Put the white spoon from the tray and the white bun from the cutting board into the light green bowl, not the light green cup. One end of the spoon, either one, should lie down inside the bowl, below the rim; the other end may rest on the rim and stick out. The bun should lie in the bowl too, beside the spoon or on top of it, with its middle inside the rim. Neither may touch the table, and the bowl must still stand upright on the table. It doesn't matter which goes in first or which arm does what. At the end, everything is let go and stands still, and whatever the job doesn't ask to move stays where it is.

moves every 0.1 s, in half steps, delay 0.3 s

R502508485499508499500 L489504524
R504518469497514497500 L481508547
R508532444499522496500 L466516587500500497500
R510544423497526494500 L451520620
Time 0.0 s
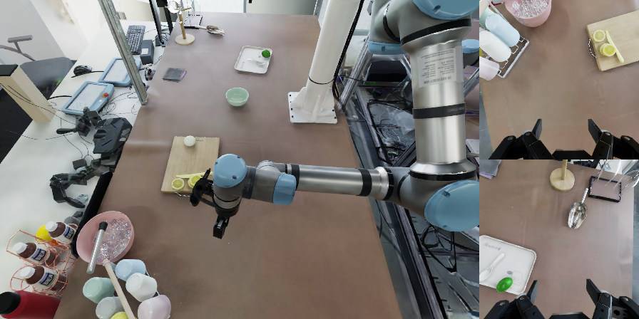C556 R521690709487599503491496600088 L493701322493600500532503595088

R513556400497528494500 L438526654
R517566383497530494500 L429530679
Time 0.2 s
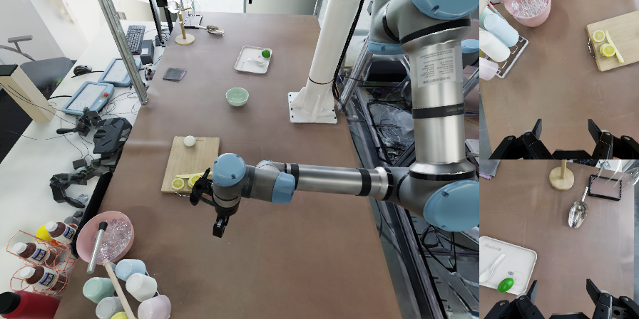C556 R521691708487599503494497600088 L492702324493600500531503595088

R518572373496530496495 L421532697500500497500
R520574366496530496495 L419534707
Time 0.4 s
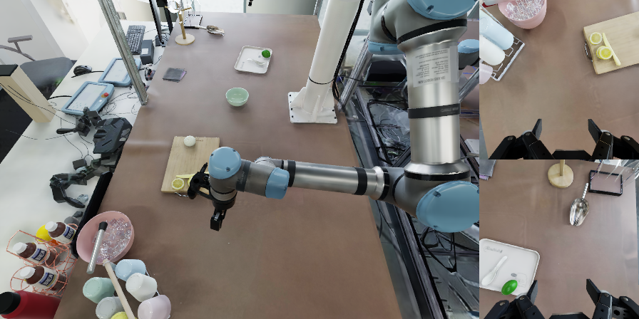C556 R522694703489599503499497600088 L490703330494600499531502595088

R520576363496530496487 L416536712
R520576361497530494487 L418538714500500497500
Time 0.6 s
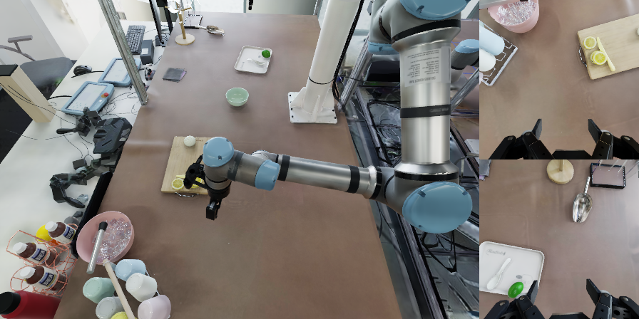C556 R522697697490599503505498600088 L485705340494600499531502595088

R520578361497530494482 L418540714
R519578359497530494484 L418540714502500496500
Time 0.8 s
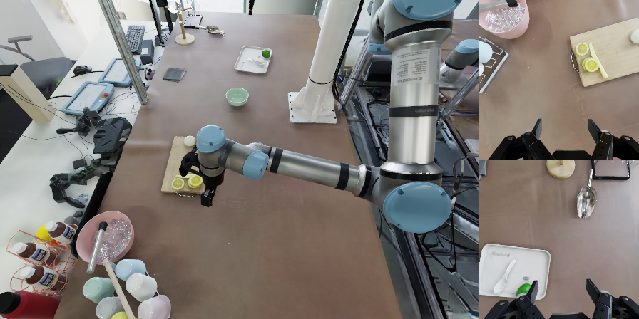C556 R523702689491600503512498599086 L480707352495600499531502595088

R519578359496530496481 L418538714
R519578359496530496484 L418538714
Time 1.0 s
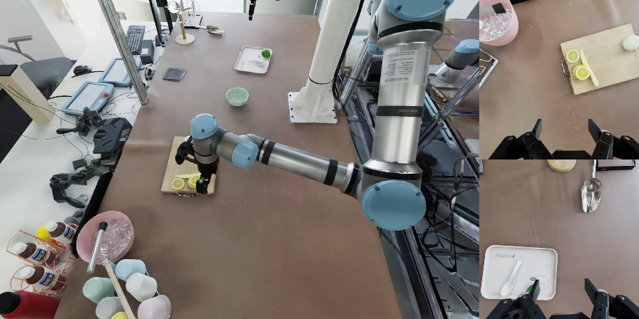C556 R525707681493600503518499598080 L475709365495600499531502595088

R519580359496530496481 L416538715502500496500
R520584361496530496484 L416538715
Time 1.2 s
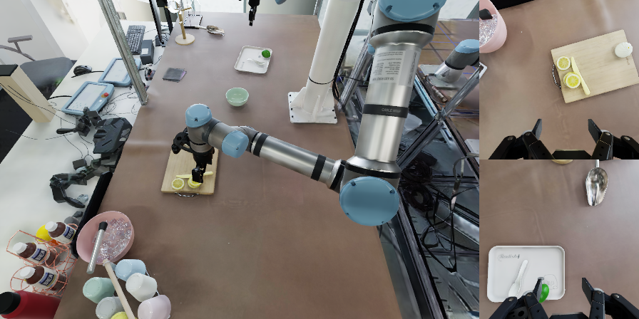C556 R526710675494600503523499597075 L471711374496600500531502595088

R519588365497530494483 L416540715
R520592366497530494486 L418542714499500496500
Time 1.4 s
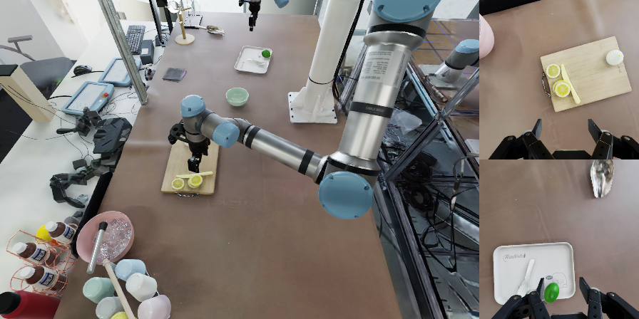C556 R527716664495600502530499595064 L465714390497600500532501595088

R518586379497530494491 L419554712
R515582390497530494494 L421564708
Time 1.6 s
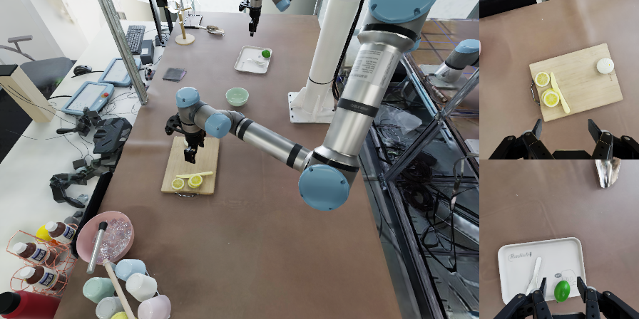C556 R528720658496600502535500594059 L461715400497600500532501595088

R513568411496522496500 L429574687500500497500
R511558427497514497500 L438580668
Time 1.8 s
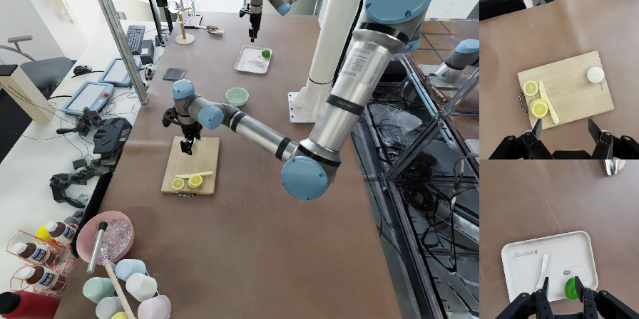C556 R529725650497600501540500591050 L456718413498600500532500595088

R506540451499508499500 L450576634
R504526469 L462570606
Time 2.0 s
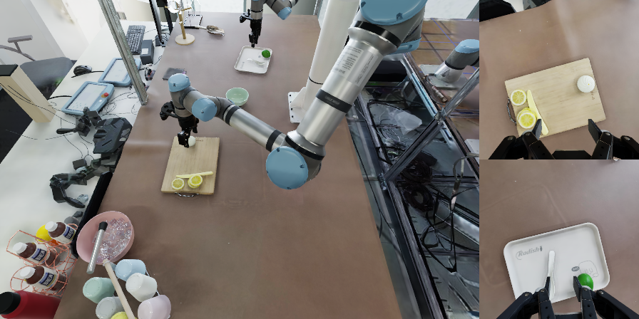C556 R530731641499600501547500588045 L450722428499600500531501595088

R502514482 L475550573
R500508492 L486532546
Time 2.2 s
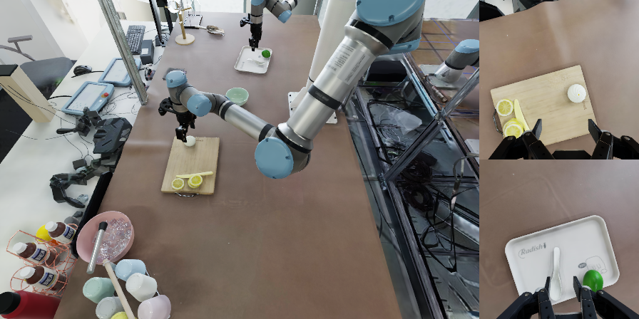C556 R531735636500600500551500586045 L446727438499600500531500595088

R502504496 L493518525
L497510514
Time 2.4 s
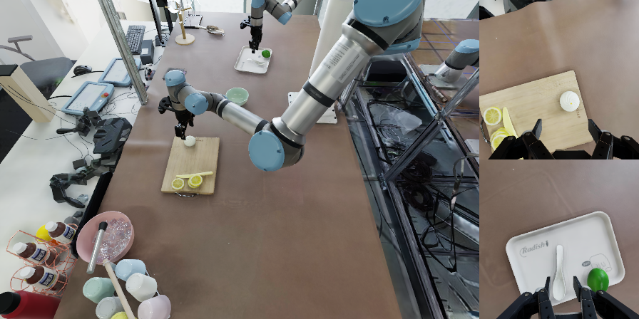C556 R531737634500600500551500586045 L443730444499600500531500595088

L500504508
L500502506
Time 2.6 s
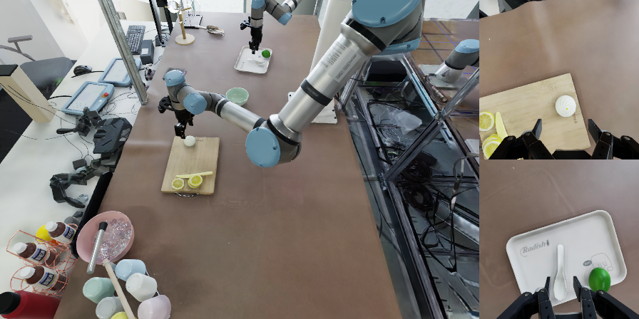C556 R531737633500600500552500586045 L442733448499600500531500595088

L501502504
hold
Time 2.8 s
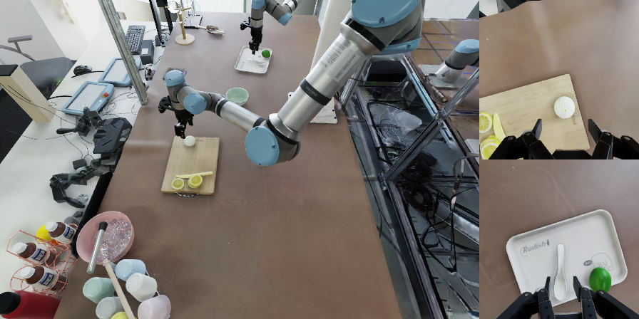C556 R531738633500600500552500586045 L442734449499600500531500595088

hold
hold
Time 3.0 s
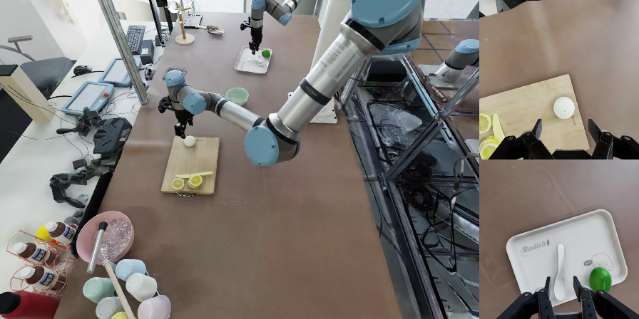C556 R531738633500600500552500586045 L442734449499600500531500595088

hold
hold
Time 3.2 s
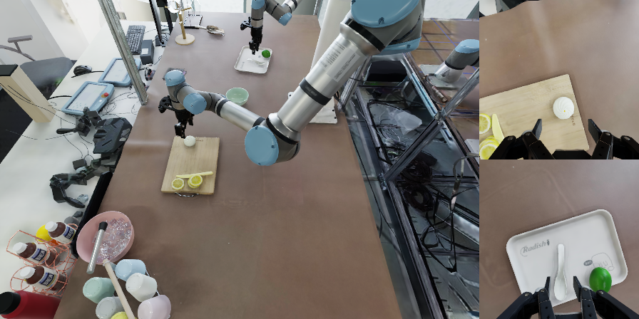C556 R531738633500600500552500586045 L442734449499600500532500595088

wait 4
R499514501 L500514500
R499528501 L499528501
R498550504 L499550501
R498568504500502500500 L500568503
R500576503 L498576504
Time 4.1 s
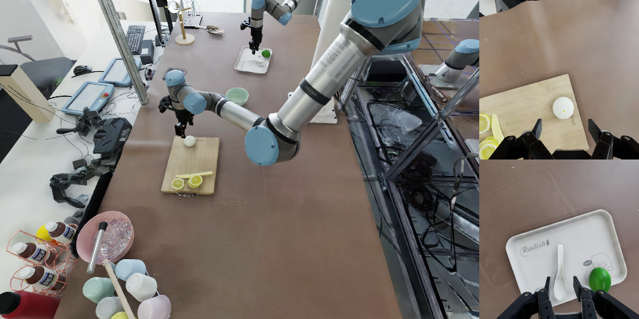C556 R531738634500600500552500586045 L442735449499600500532500595088

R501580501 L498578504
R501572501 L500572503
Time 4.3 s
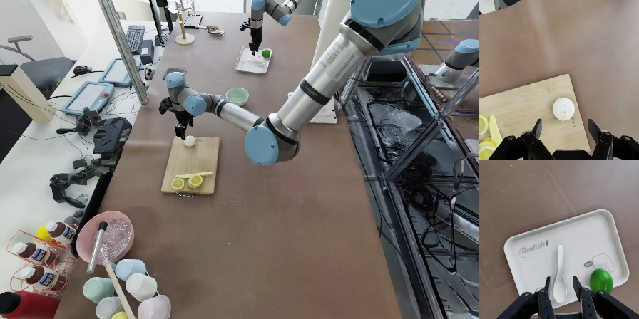C556 R531740634500600500552500586045 L442737449499600500532500595088

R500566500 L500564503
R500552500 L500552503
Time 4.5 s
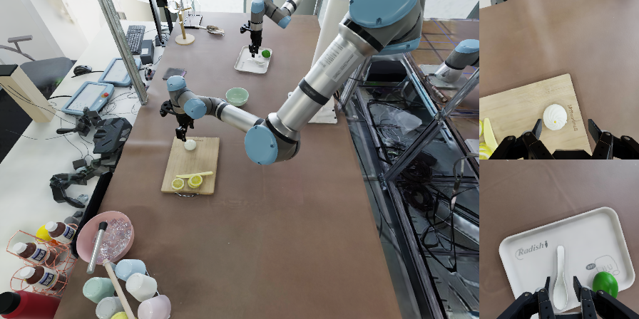C556 R531744634500600500552500585045 L442742449499600500532500595088

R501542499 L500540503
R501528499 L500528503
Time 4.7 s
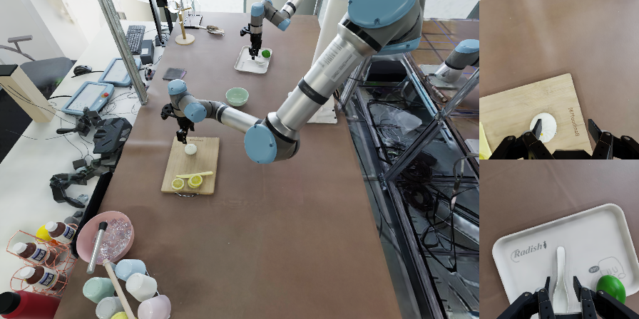C556 R531748634500600500552500585045 L442745449499600500532500595088

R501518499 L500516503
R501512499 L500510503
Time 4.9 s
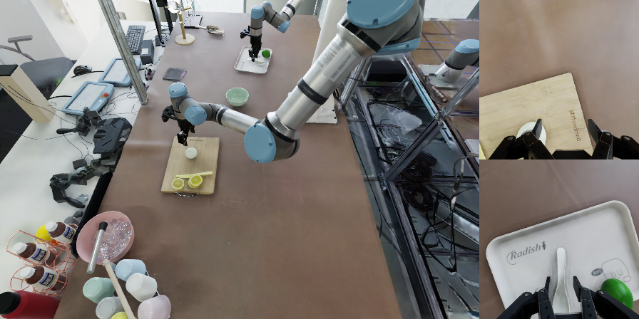C556 R531752634500600500552500585045 L442750449499600500532500595088

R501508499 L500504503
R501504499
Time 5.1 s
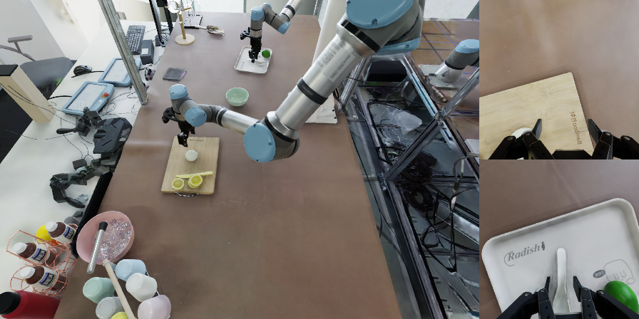C556 R531754634500600500552500585045 L442751449499600500532500595088

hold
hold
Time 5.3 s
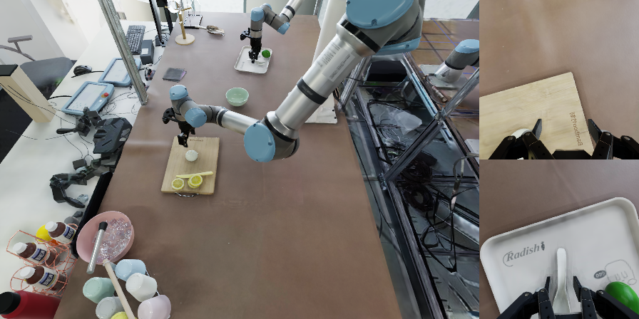C556 R531754634500600500552500585045 L442752450499600500532500595088

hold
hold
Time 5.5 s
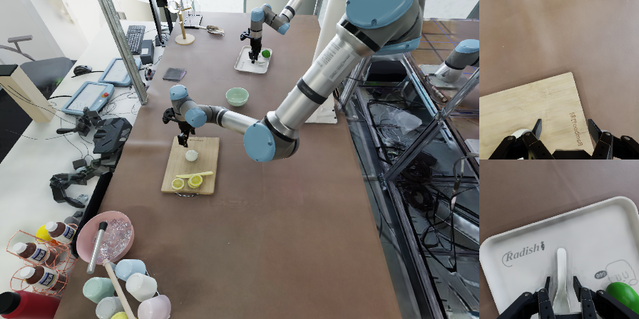C556 R531755634500600500552500585045 L442752450499600500532500595088

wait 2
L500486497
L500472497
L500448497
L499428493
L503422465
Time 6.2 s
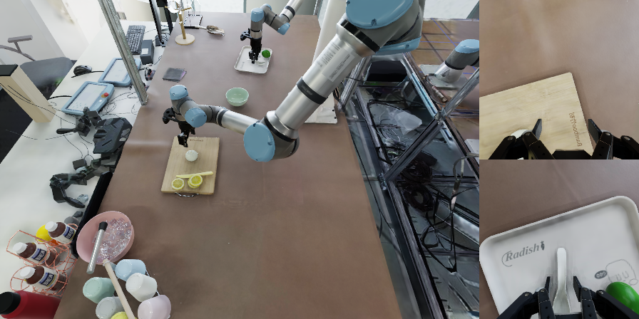C556 R531755634500600500552500585045 L442752450499600500532500595088

L509424439
L517444407
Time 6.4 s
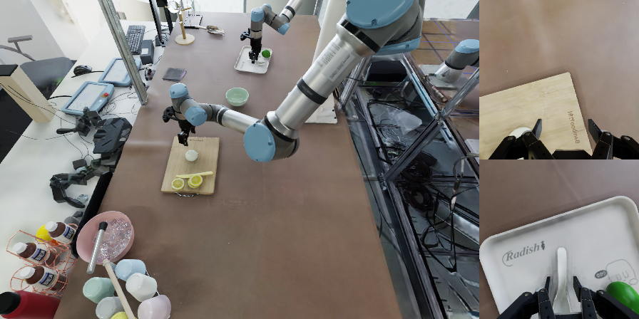C556 R531755634500600500552500585045 L442751450500600500532500595088

L522462380
L526488372
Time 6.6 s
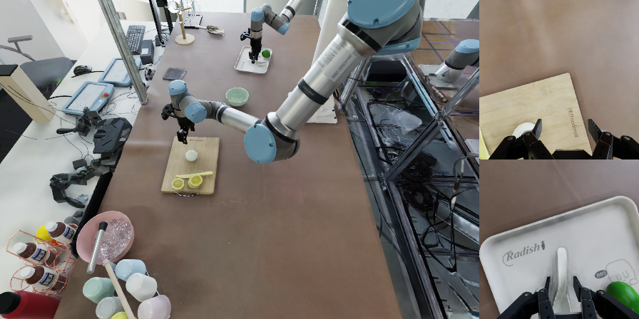C556 R531755634500600500552500585045 L442745449500600500532500595088

L526510372
L519536400
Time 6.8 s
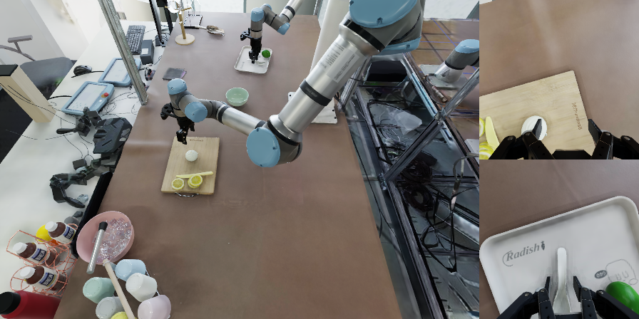C556 R531755634500600500552500585045 L443741445500600500532500595088

L512556428
L507562455
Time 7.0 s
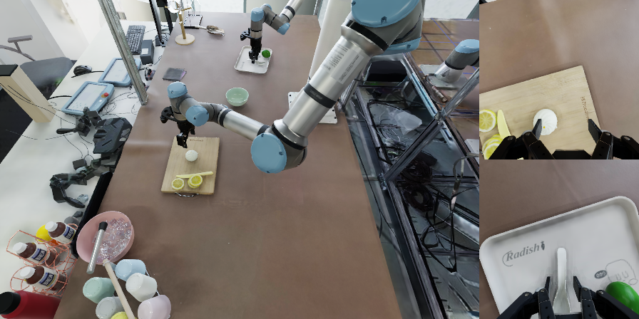C556 R531755634500600500552500585045 L445740437500600500532500595088

L504566472
L503556486
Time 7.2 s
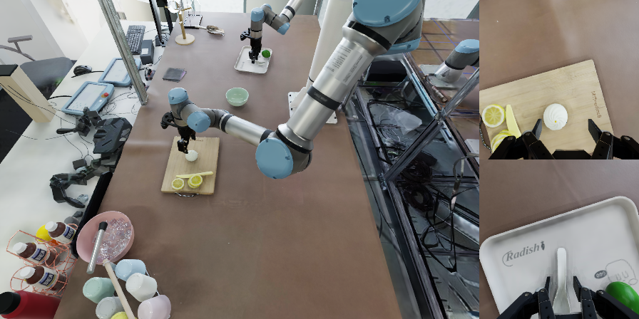C556 R531755634500600500552500585045 L446742431500600500532500595088

L503544492
L502530496
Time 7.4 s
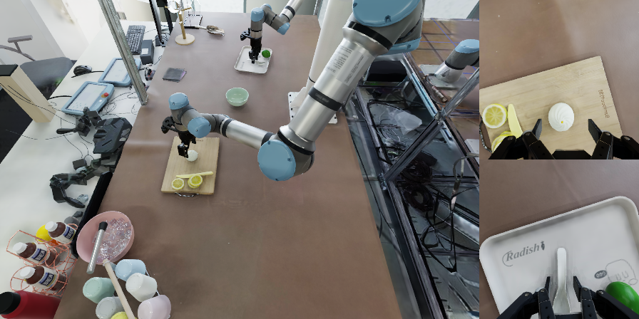C556 R531755634500600500552500585045 L446746428499600500532500595088

L501516499
L500510500
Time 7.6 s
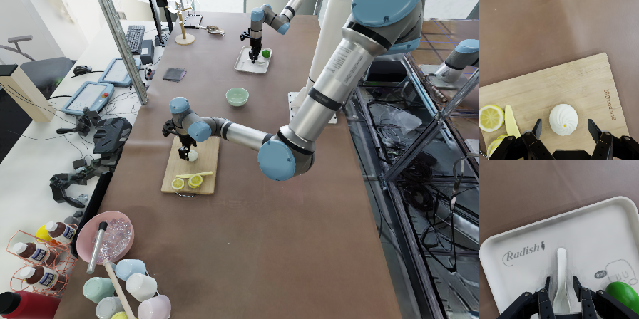C556 R531755634500600500552500585045 L446749427499600500532500595088

L500504500
hold
